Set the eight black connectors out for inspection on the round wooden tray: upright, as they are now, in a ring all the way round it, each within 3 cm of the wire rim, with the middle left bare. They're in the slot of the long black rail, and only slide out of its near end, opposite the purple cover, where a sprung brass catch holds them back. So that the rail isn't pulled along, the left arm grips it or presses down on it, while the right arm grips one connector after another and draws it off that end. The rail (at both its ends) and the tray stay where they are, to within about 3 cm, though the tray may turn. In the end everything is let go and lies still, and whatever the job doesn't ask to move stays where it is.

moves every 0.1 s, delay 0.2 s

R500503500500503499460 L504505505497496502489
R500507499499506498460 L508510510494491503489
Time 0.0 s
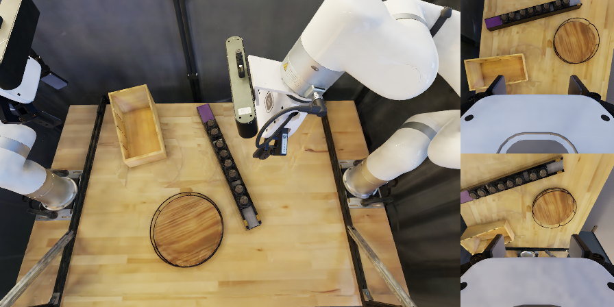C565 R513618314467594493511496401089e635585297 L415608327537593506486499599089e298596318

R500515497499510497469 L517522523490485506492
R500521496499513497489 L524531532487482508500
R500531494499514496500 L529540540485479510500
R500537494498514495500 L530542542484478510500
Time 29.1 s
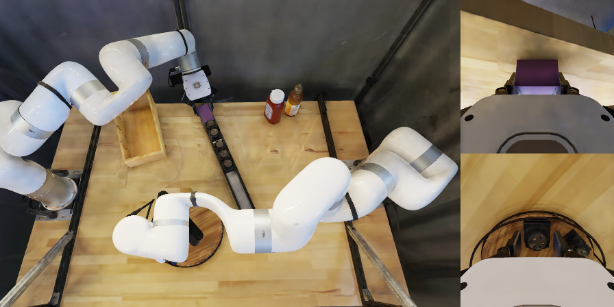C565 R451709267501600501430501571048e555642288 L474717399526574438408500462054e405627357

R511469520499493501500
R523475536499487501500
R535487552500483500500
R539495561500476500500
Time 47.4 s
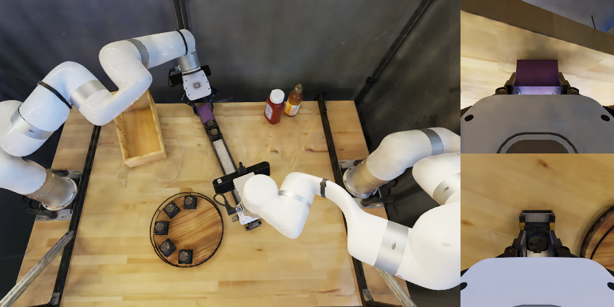C565 R519710288500600501407500463033e618617260 L474717399526574438408500462054e405627357

R511500472
R510500473
R508493475
R505486477
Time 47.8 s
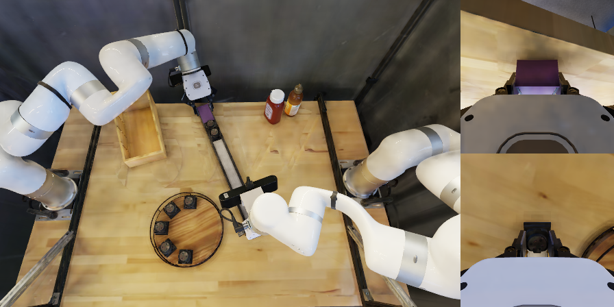C565 R523710278500600500407500463032e624617260 L474717399526574438408500462054e405627357

R493476490500506500490
R483470500500512500490
R465475515499521501490
R455484523499528501490
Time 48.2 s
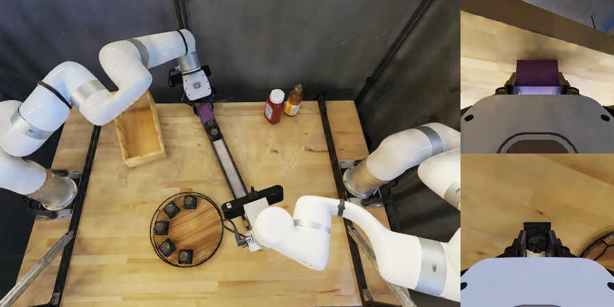C565 R522702273501600501404501471032e623617260 L474717399526574438408500462054e405627357

R451493530500531501490
R451498529501531500490
R451500531501532500490
R450500531500531500490
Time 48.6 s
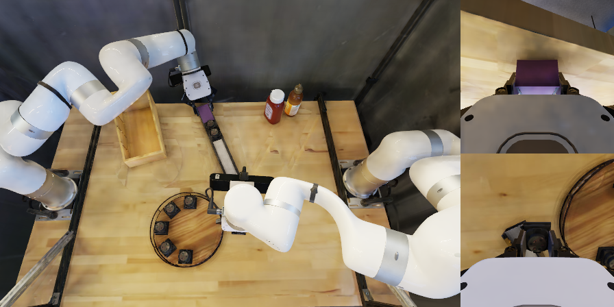C565 R500697286500600500403500524032e603620261 L474717399526574438408500462054e405627357

R455503527500530500490
R460506524501529500490
R476510513501521500490
R488512507500515500490
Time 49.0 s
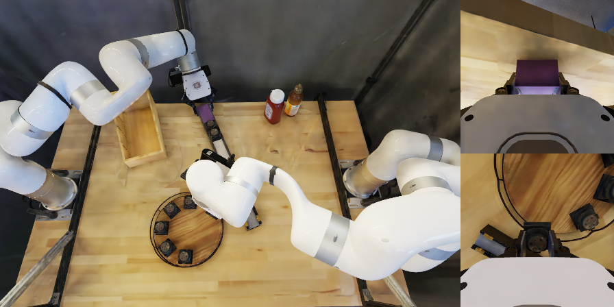C565 R484698296500600500421500561032e587624264 L474717399526574438408500462054e405627357

R496508501500508500490
R499502501
hold
hold
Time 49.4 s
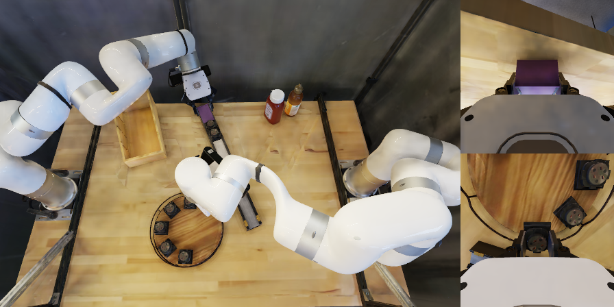C565 R481702298500600500430500571032e582627266 L474717399526574438408500462054e405627357

hold
R500507500
R501515500
R502520501
R502520501
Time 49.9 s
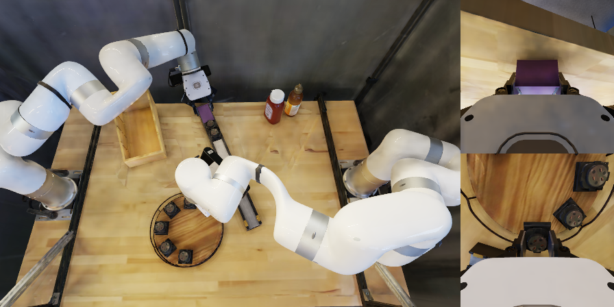C565 R480704297500600500430500571032e582628265 L474717399526574438408500462054e405627357

R501515500
R501510500
R500505500500500500517
R501502501500500500517
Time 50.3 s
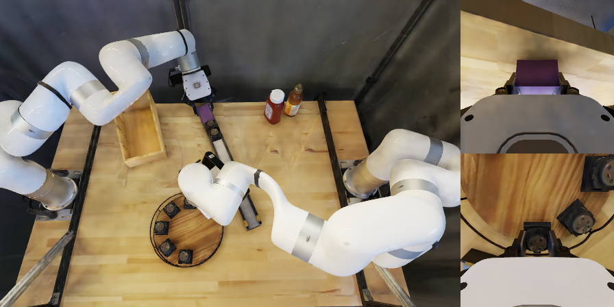C565 R481710297500600500430500571032e581630265 L474717399526574438408500462054e405627357

R501498501500500500515
R500496500500500500505
R500483501
R500471503
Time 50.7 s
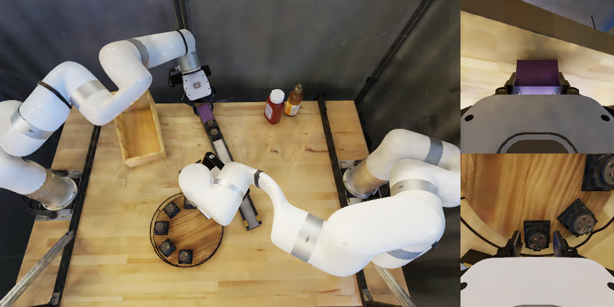C565 R481709298500600500430500571048e581629265 L474717399526574438408500462054e405627357

R499470525500492500500
R501476546500483500500
R504487564499475501500
R505495568499467501500
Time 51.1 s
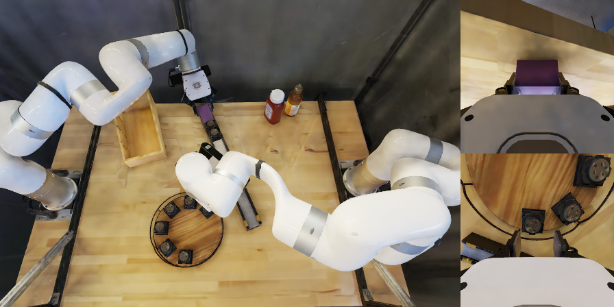C565 R481700307501600501420500560048e579625268 L474717399526574438408500462054e405627357

R507501571500464499500
R506501569500462499500
R505501569499463500500
R505501569499465500500
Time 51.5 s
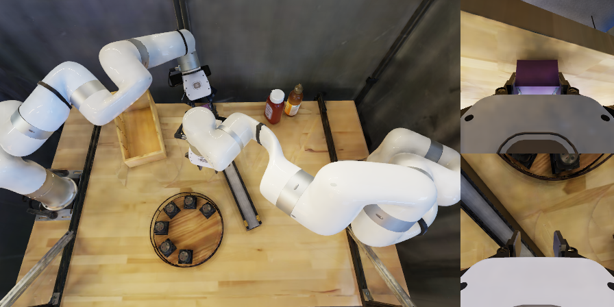C565 R483698337500600502400500506048e571621278 L474717399526574438408500462054e405627357

R505505566499474500500
R504510562499481500500
R504521541500490499500
R502529520
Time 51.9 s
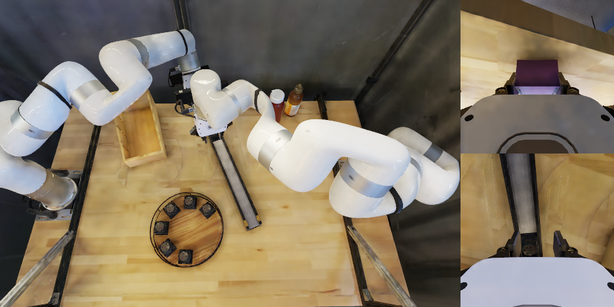C565 R485701367499600501407500463048e561619291 L474717399526574438408500462054e405627357

R500528504
R502520502
R501510499
R501504499
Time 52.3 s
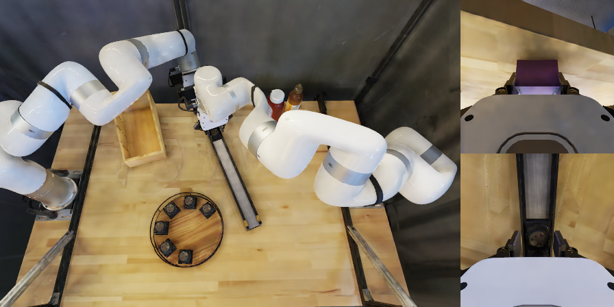C565 R485709371500600501408500462048e558622295 L474717399526574438408500462054e405627357

hold
hold
R500500500499500500460
R500500500500500500460
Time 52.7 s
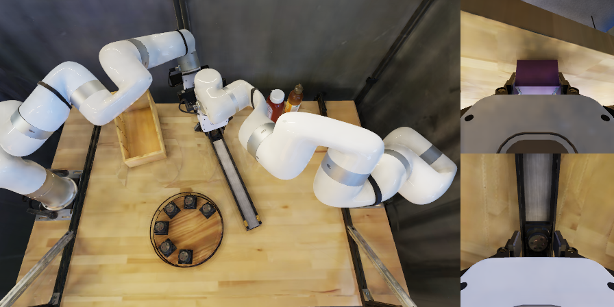C565 R485710370500600501408501462048e557622295 L474717399526574438408500462054e405627357

R501499497500500500463
R502498494500500500468
R507498485500501500468
R511499475500500500468
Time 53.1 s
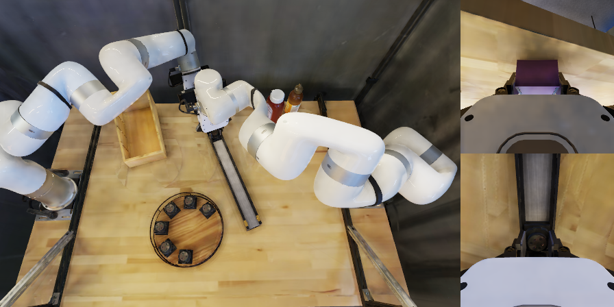C565 R486710368500600501407500462033e560621292 L474717399526574438408500462054e405627357

R517499458
R521499448
R523499442
R525499443
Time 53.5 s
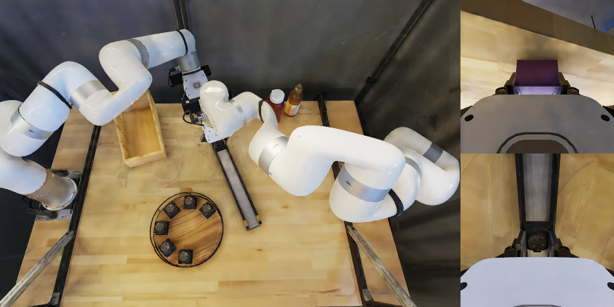C565 R492710353500600501408501462033e568619283 L474717399526574438408500462054e405627357

R525499443
R524499444
R524499444
R524499443
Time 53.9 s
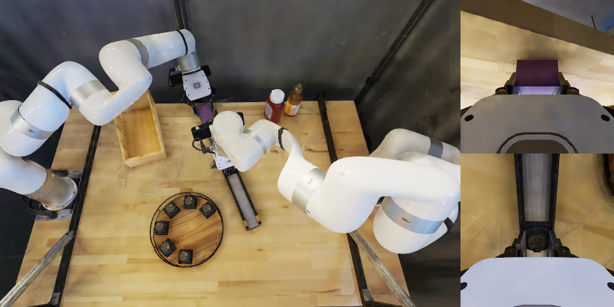C565 R502710329500600501408501462032e586616270 L474717399526574438408500462054e405627357

R524499443
R524499444
R521499450
R518499456
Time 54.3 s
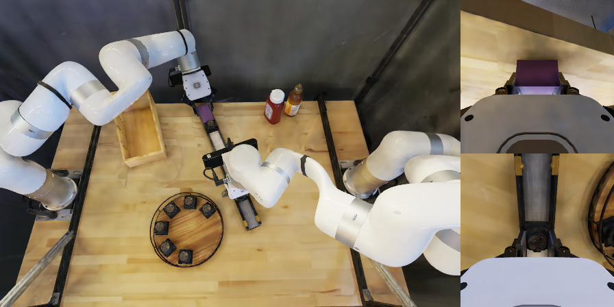C565 R512710305500600500407501462032e604615263 L474717399526574438408500462054e405627357

R514499466
R512500471
R511500474
R511500471
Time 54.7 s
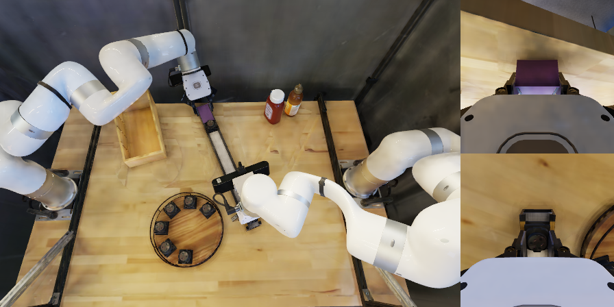C565 R519709288500600501407500462032e618616260 L474717398526574438408500462054e405627357

R511500472
R510500473
R508495476
R505490478
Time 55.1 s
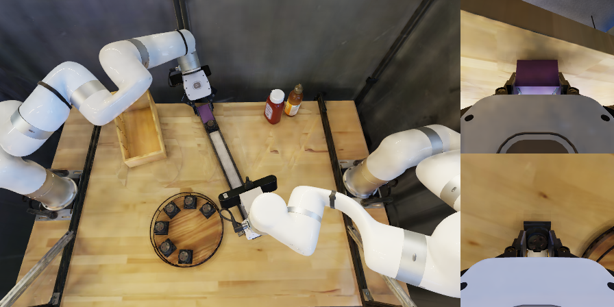C565 R523710278500600501407501462032e624616260 L474717399526574438408500462054e405627357

R496480487500493501490
R490473495500487501490
R475474502499480501490
R463480507499473500490
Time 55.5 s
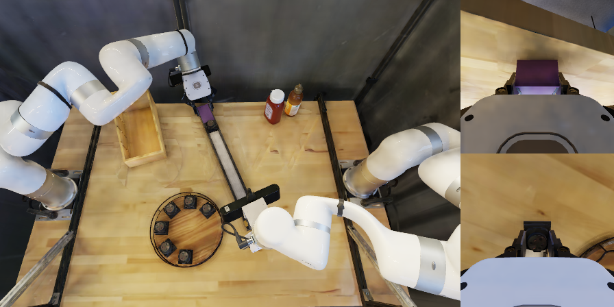C565 R523703272500600501412501453032e624615261 L474717399526574438408500462054e405627357

R456489511499470500490
R454496511499468500490
R454500512500468499490
R454501511500468499490
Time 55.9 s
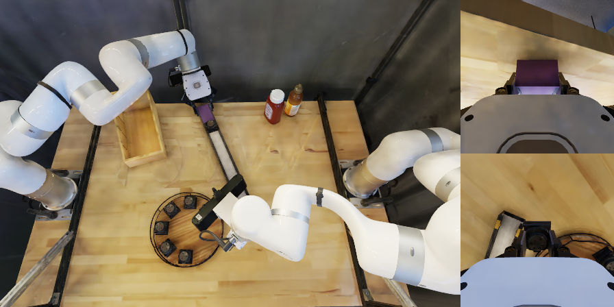C565 R506697277499600501442500418032e610611264 L474717399526574438408500462054e405627357

R460504508499470500490
R467508506499471500490
R482510503500477500490
R493511500500484500490
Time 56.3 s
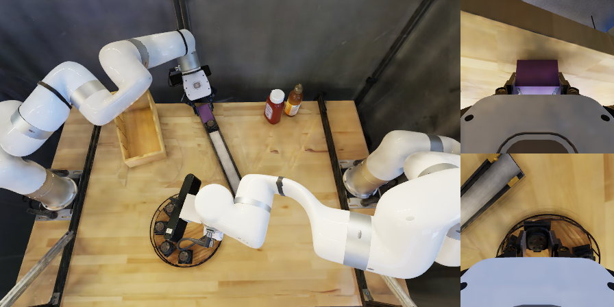C565 R489699282499600500486500401033e595611268 L474717399526574438408500462054e405627357

R499507498500492499490
R500502500
hold
hold
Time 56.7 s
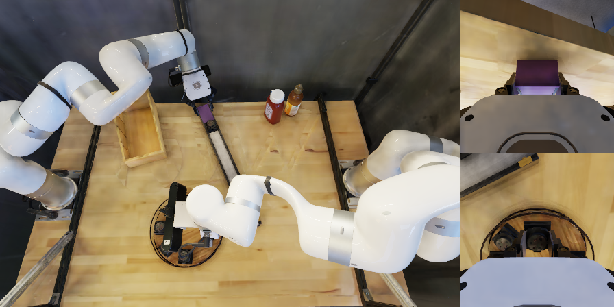C565 R487701282500600500499500400033e591612269 L474717399526574438408500462054e405627357

hold
R500508501
R500515501
R501520500
R501520500
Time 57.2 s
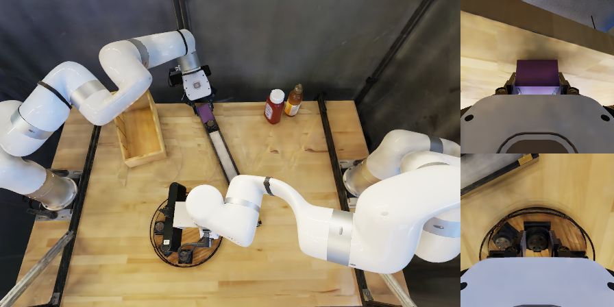C565 R487704282499600500499500400033e590613269 L474717399526574438408500462054e405627357

R501515500
R501510500
R500504500500500500517
R500502500500500500517
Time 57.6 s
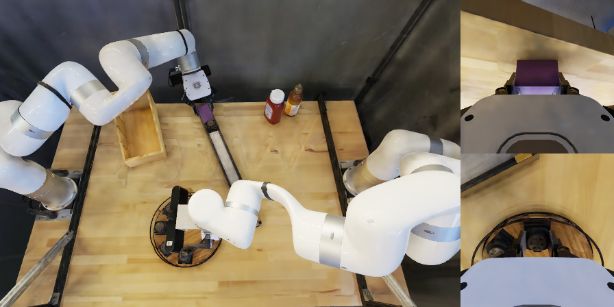C565 R487710282500600501499501400033e589615268 L474717399526574438408500462054e405627357

R500498500500500500515
R500495500500500500505
R500483502
R500471503
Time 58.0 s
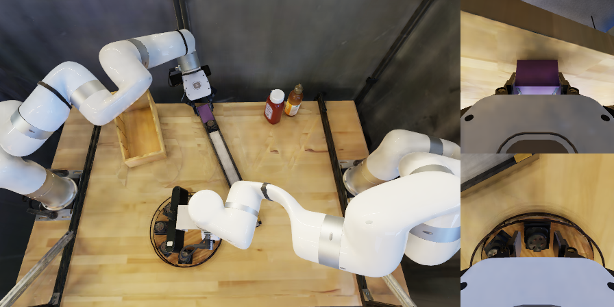C565 R488709282500600501500501400048e589614268 L474717399526574438408500462054e405627357

R497470523499505501500
R495476542499511501500
R496487562500519500500
R496495568500524500500
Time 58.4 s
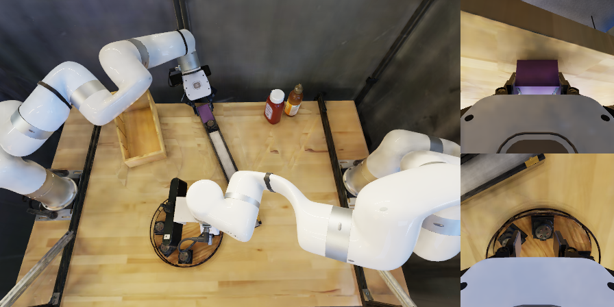C565 R487700291500600500492500400048e588611271 L474717399526574438408500462054e405627357

R497499571500527500500
R497500570500527500500
R496500570500527500500
R496500570501528500500
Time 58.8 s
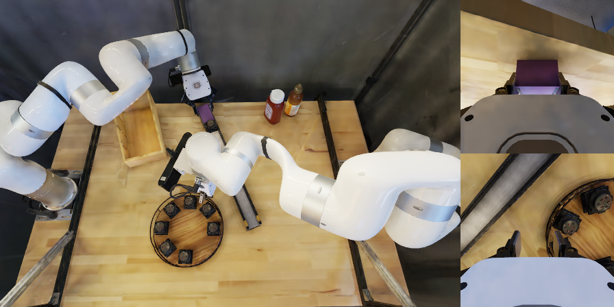C565 R485698319500600500456500410048e580612277 L474717399526574438408500462054e405627357

R496499569501527500500
R496500569500526500500
R496500570500526501500
R496500569501525500500
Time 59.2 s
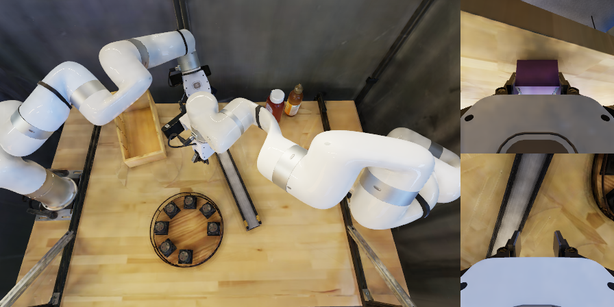C565 R483698348500600500424500435048e568615286 L474717399526574438408500462054e405627357

R496505564501519500500
R496511561500513500500
R498522539500507500500
R499529519
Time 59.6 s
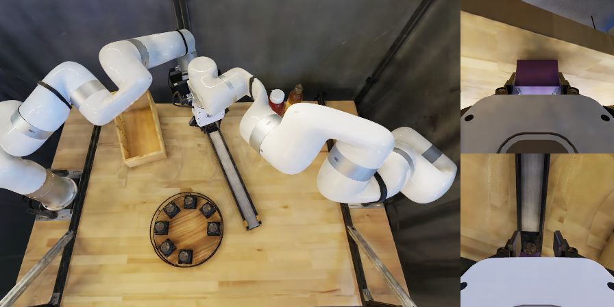C565 R482701377499600501408500462048e557620299 L474717399526574438408500462054e405627357

R499527502
R501519501
R500509500
R501503500
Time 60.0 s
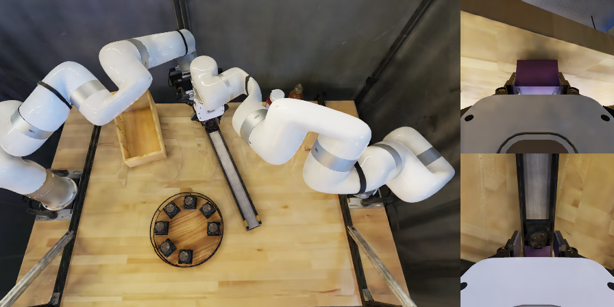C565 R481710380500600501407500462048e553624303 L474717399526574438408500462054e405627357

R500500500
hold
hold
R500500500500500500460
R500500500500500500460
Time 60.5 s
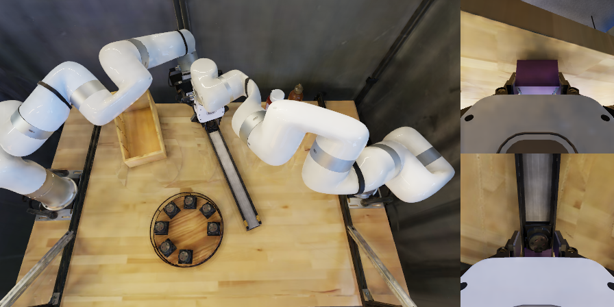C565 R481710380500600501407500462048e553625303 L474717399526574438408500462054e405627357

R501499498500500500463
R502498495500500500468
R507498482500500500468
R512499471500500500468
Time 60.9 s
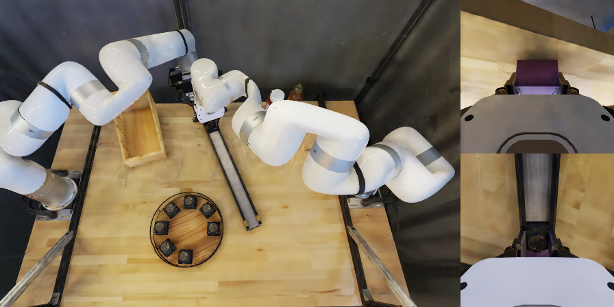C565 R482710379500600501407500462032e554624300 L474717399526574438408500462054e405627357

R519500453
R525499444
R526499437
R527499439
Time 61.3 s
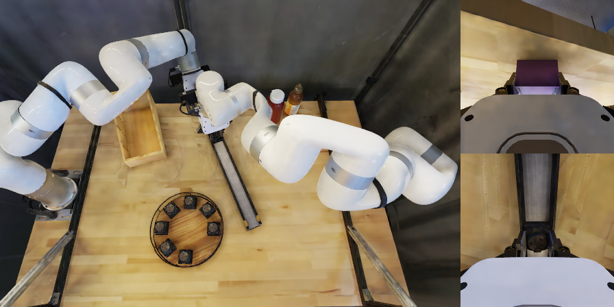C565 R490710358500600501407500462032e565620286 L474717399526574438408500462054e405627357

R527499438
R527499438
R527499439
R526500439
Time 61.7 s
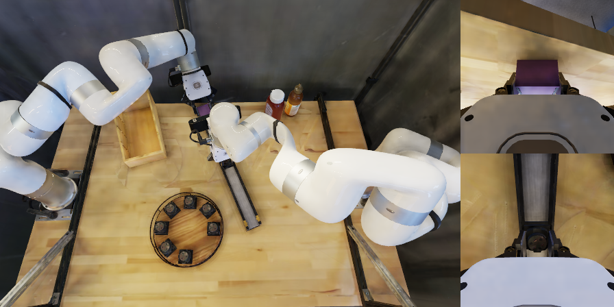C565 R499710335500600501407500462032e581616273 L474717399526574438408500462054e405627357

R526500439
R526499439
R524499443
R523499446
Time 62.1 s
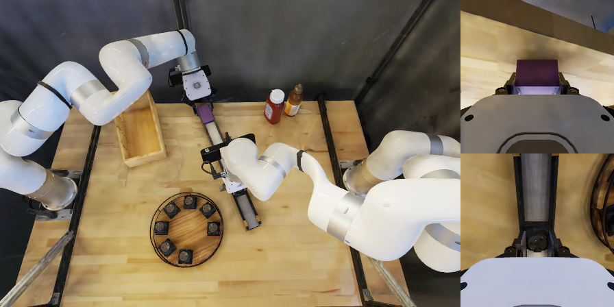C565 R510710309500600500407500463032e601615264 L474717399526574438408500462054e405627357

R518500457
R513500467
R512499472
R512500470
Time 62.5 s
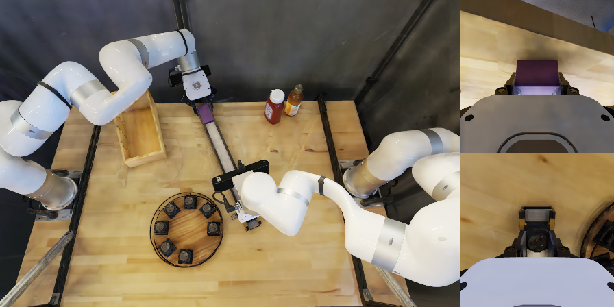C565 R518710290500600501407500463032e616616261 L474717399526574438408500462054e405627357

R512500470
R512500471
R508492474
R505485477
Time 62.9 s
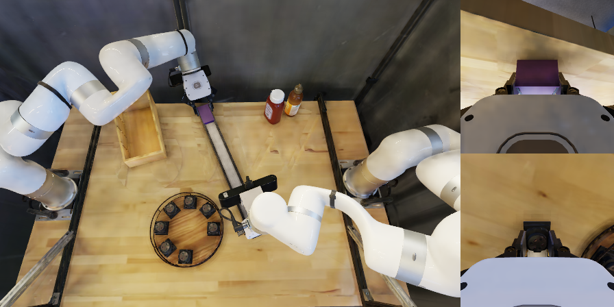C565 R524709277500600501407500463032e624616261 L474717399526574438408500462054e405627357

R488475485500496500490
R475469491500494500490
R455475494499492501490
R443487492499488501490
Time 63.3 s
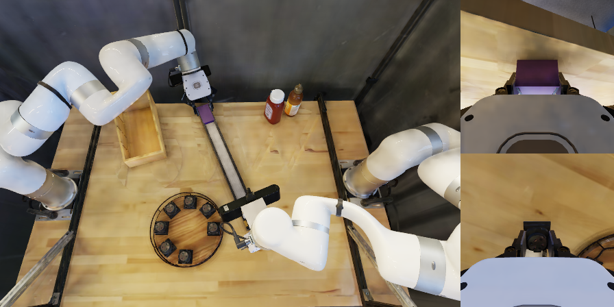C565 R517700271501600501410501457032e619615261 L474717399526574438408500462054e405627357

R439496492500486500490
R439499490500485500490
R444503491500486500490
R448506492500487500490
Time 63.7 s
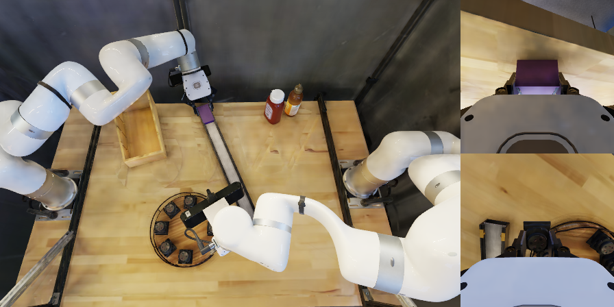C565 R496697269500600500419500442032e602616263 L474717399526574438408500462054e405627357

R468511493500489500490
R484514496500492500490
R496510497500496499490
R499504500
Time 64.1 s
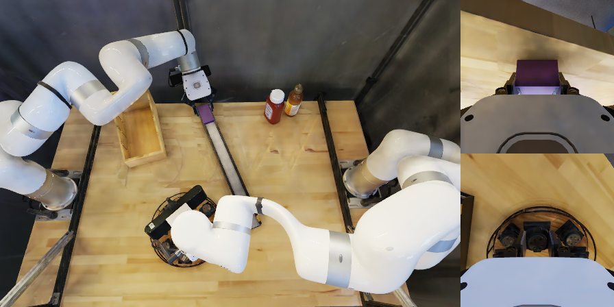C565 R481701267500600500429500430032e587621265 L474717399526574438408500462054e405627357

hold
hold
hold
R500507499 L500500500500500500525
R500515499 L500500500500500500525
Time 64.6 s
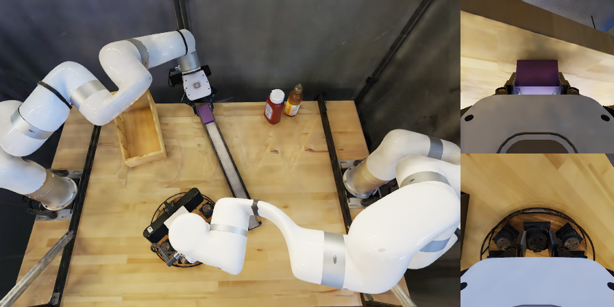C565 R481701267500600500429500429032e586622265 L474717399526574438408500462054e405627357

R501520500 L500500500500500500523
R501520501 L501499499500500500508
R501515501 L501491499
R501510501 L500482500
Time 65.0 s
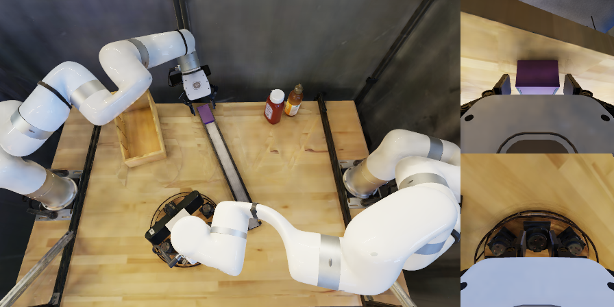C565 R480708267500600500429500429032e586624265 L474717399526574438408500462078e404627356

R500504500500500500517 L500470502
R500502500500500500517 L500463502
R500498500500500500515 L501459503
R500495500500500500505 L501459502
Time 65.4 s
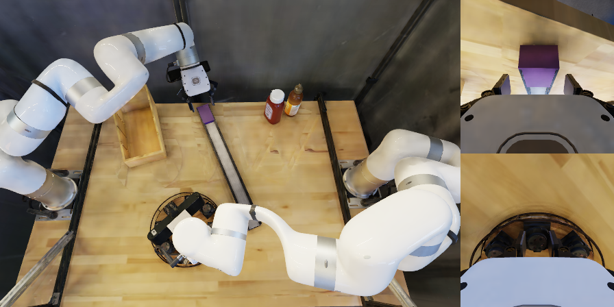C565 R481710267500600500429500429044e585625264 L473707399525574438408500462078e403623356

R501480501 L501467502
R502466501 L501474502
R518458509 L500487501
R536459517 L501495501
